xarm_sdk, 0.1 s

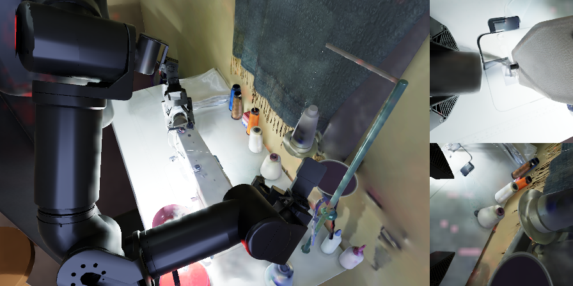R 356 -311 227, 41 62 -67, 62 -73 -29, 95. L 231 131 85, -6 -37 -93, -97 25 -3, 59. Camera 25 -638 910, 27 60 -75, 91 -41 0
right.set_servo_cartesian([356.2, -310.8, 226.8, -156.9, -43.1, 24.4])
right.set_gripper_position(781)
left.set_servo_cartesian([231.0, 131.1, 84.9, -178.0, -21.7, -105.1])
left.set_gripper_position(485)

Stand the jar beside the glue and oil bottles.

right.set_servo_cartesian([354.0, -299.9, 230.7, -156.3, -43.3, 24.6])
right.set_gripper_position(779)
left.set_servo_cartesian([243.3, 136.2, 96.2, -174.6, -18.6, -112.8])
left.set_gripper_position(150)
